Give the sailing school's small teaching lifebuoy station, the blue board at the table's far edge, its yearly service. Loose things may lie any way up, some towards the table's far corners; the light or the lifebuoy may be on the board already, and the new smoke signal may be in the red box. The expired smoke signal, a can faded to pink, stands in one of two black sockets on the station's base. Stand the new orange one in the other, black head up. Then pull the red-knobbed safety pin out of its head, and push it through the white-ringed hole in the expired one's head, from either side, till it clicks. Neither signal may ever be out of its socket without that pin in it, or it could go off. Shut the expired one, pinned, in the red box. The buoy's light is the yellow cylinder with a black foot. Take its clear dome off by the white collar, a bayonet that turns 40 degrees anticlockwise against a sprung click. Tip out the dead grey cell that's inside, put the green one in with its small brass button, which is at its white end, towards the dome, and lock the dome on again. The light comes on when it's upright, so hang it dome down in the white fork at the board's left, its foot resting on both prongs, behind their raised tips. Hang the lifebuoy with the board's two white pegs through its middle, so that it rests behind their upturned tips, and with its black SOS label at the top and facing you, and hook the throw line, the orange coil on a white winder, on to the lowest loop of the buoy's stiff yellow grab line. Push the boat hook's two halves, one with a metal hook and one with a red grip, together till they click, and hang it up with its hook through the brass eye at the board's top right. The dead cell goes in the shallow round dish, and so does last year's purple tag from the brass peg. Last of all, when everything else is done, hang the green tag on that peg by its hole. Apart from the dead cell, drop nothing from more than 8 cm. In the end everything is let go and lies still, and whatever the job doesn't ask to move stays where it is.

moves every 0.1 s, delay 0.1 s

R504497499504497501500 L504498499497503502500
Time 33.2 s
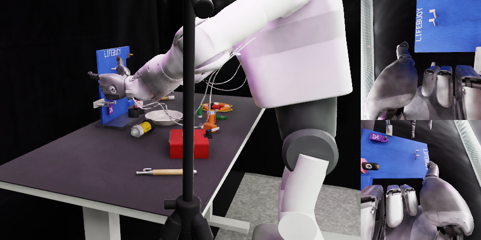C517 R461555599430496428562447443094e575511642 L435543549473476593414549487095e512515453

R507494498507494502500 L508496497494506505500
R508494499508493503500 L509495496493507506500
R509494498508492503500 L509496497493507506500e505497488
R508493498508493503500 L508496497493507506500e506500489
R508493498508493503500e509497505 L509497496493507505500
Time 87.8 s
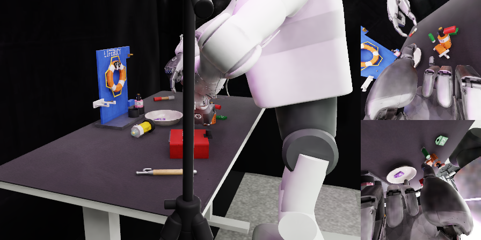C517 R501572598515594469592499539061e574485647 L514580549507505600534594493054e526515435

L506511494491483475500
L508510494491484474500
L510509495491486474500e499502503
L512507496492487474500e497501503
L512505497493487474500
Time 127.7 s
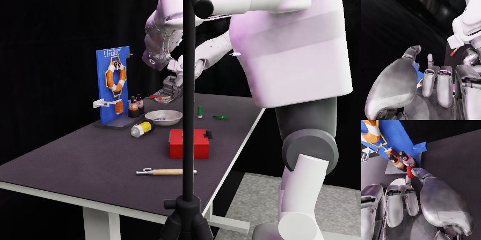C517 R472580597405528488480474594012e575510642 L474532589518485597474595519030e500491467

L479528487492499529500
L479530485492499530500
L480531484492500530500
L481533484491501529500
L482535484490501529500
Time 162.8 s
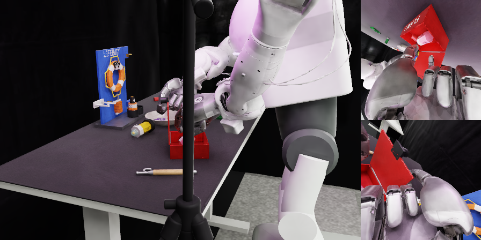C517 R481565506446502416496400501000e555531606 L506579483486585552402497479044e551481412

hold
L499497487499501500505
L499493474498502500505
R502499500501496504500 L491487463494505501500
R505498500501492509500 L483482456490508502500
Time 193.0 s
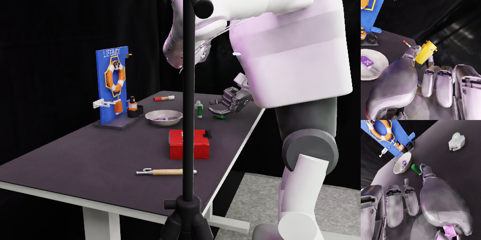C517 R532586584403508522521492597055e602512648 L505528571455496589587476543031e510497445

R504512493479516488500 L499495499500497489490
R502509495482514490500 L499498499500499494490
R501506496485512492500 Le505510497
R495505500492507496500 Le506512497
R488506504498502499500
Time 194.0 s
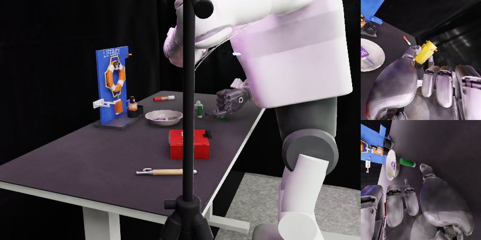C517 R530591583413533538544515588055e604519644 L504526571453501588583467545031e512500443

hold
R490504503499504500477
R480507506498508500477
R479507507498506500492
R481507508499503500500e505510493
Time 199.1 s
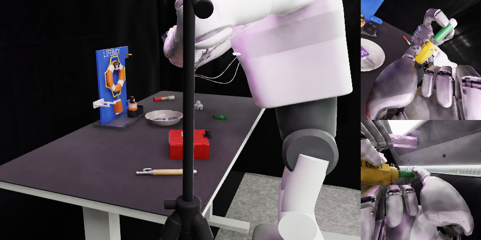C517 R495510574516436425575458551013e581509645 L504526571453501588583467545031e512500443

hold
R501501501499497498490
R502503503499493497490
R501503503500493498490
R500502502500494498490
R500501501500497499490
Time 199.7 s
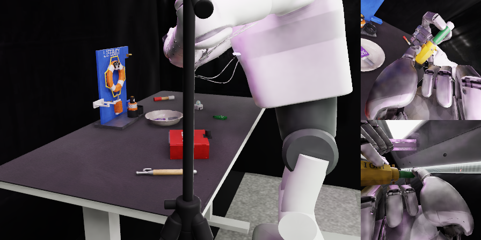C517 R496511575521435427568456559013e580509645 L504526571453501588583467545031e512500443

hold
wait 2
R500501499
R501503499500501500490
R502504499500502499490
R502504499
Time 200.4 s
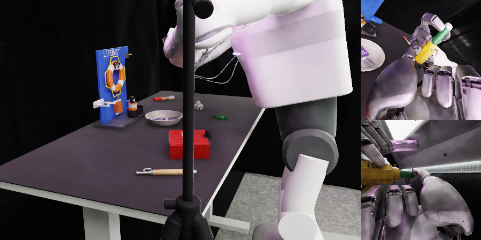C517 R496512575519435427568455558013e580509645 L504526571453501588583467545031e512500443

R501502500
R501502500
R501503500
R501503499
R502503499
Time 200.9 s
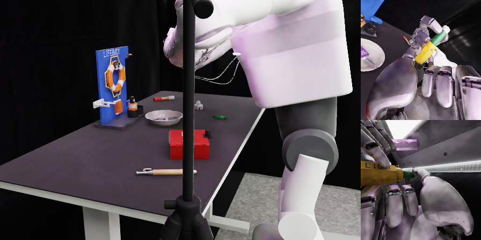C517 R497513575519435426568455558013e580509645 L504526571453501588583467545031e512500443

R502504499
R502503499
R502503499
R502504499
R501504500
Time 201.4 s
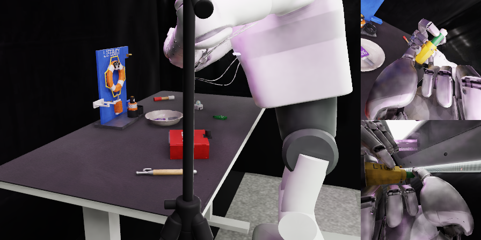C517 R498515574519435427568455558013e581510645 L504526571453501588583467545031e512500443

R501504499
R502504498
R503504499
R502503499
R500500500
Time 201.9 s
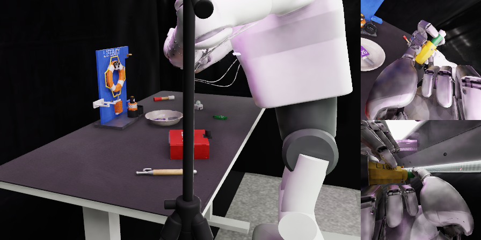C517 R498516575519434427569456557013e581510645 L505527571453501588583467545031e512500443

hold
hold
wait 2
R501501500500500500521
R500501500500500500521
R500501500500500500514
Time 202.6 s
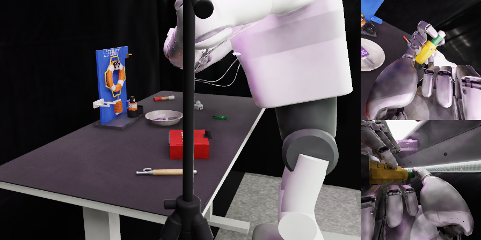C517 R498516575519435427568455558028e581510645 L504526571453501588583467545031e512500443

hold
R495505512
R489509524
R492516529509505503500
R497521531518509507500
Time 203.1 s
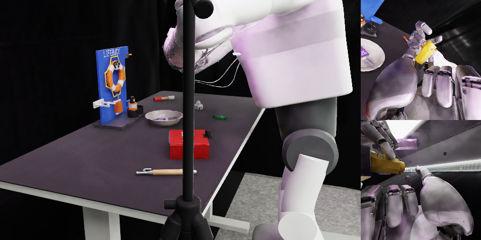C517 R495521583518440422571453553029e582510645 L504526571453501588583467545031e512500443

R507531534524511508500
R517540534527512507500
R522544536527512506500
R523545536527511506500
R524546535527510507500
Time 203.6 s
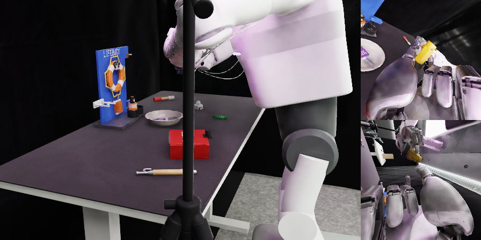C517 R504542601505488401585448510029e595504650 L504526571453501588583467545031e512500443

R525546536527510508500
R524545537528510508500e529492502
R524545536528509508500e526493501
R524546536528508507500
R524545536529508507500
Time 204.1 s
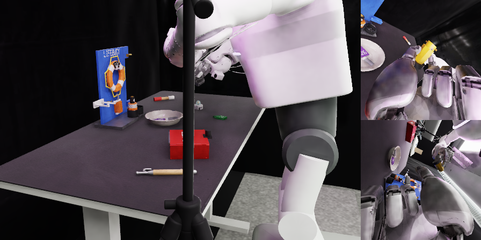C517 R517567621485540409590467471029e609500652 L504526571453501588583467545031e512500443

R522542534528507506500
R521539531527506505500
R515528522523505506500
R510518514520504506500
R503514503512503504500
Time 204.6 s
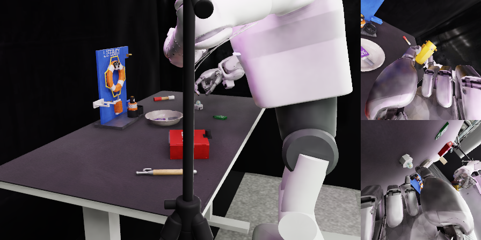C517 R526585635470574440588497452029e614497652 L504526571453501588583467545031e512500443

R497513493503501502500
R497507494
R499502499
hold
hold
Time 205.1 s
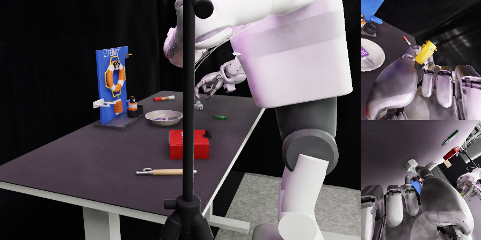C517 R526589633468575443587500451029e613499651 L504526571453501588583467545031e512500443

hold
R495506494501502500526
R490513488501503501526
R490516486501502501512
R490516486
R493511489
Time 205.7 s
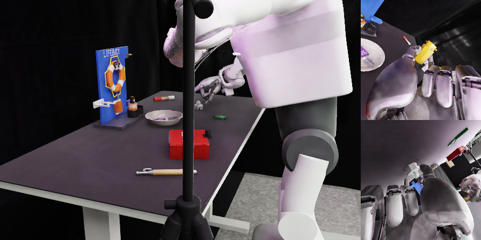C517 R521595628465576445585501448055e610503651 L504526571453501588583467545031e512500443

R496508493
R498504497
hold
hold
hold
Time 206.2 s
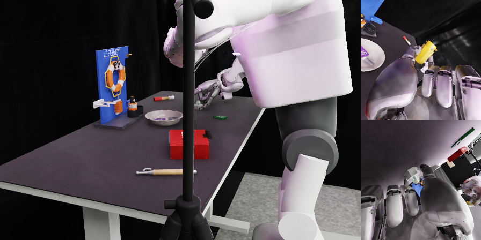C517 R520597626465576445586501448055e608506650 L504526571453501588583467545031e512500443

R500500501500501500460
R500500501500501500460
R500500500500500500465
R500500500500500500465
R500500500500500500465
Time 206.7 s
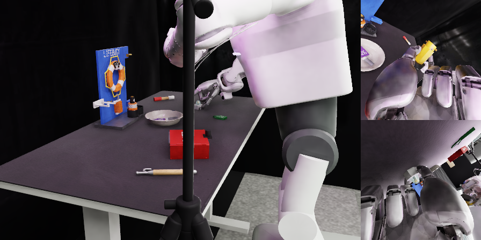C517 R520597626465576445585502448038e609505650 L504526571453501588583467545031e512501442

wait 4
R500487499500499501490 L498503497501498506490
R500474499501498501490 L495506494503497513490
R494466486504489506490 L492509490504496519490
R489461471506480511490 L489511487505494524490
R486462460506478512490 L489511486506494526490e510511493
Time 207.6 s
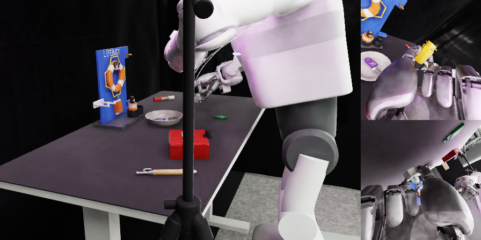C517 R518583619468576443592512463038e610501651 L501530567450481584586490549031e514502441

R484464455505479511490 L489512485506495527490e510512493
R485465451505480511490 L489512483506494528490
R486465451505481511490 L489511483505494528490
R487465451505482511490 L490512482505495527490
R488465451505482512490 L490512482506495528490
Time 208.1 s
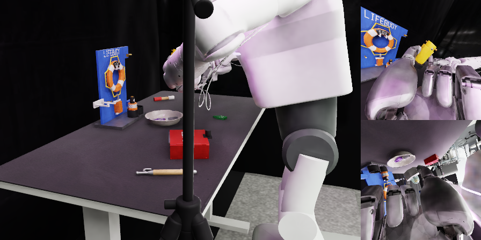C517 R511564592474576440594533502038e605500652 L494537558461447576575529559031e518506438

R488464452505482513490 L491511482505496527490
R489463451506482513490 L491510483505496526490
R490462451507483514490 L492508485504496522490
R490462451508483515490 L495507487503497518490
R489464453510483516490 L496505490503498514490
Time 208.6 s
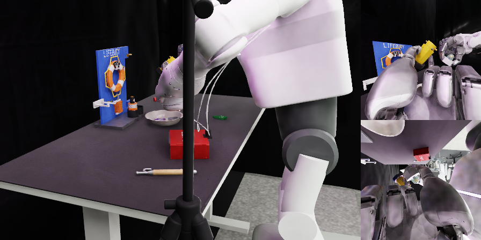C517 R505544566475577442576553537038e593502650 L489542549485429568551553567031e519509439

R488465455511483517490 L497504493502499510490
R489474464510485515490e463492492 L498502497501499505490
R490482473509488513490e468490492
R489495485506493508490 Le495495502
R488506495502497503490 Le495494502
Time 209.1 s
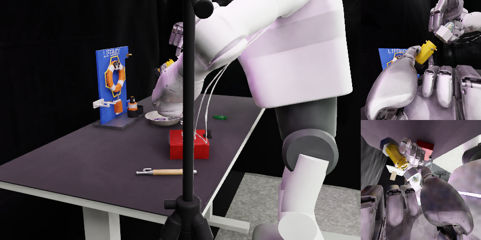C517 R499532549468580448550560562038e577501647 L489543547490427567546557569031e518510439

R493505499
hold
hold
hold
hold
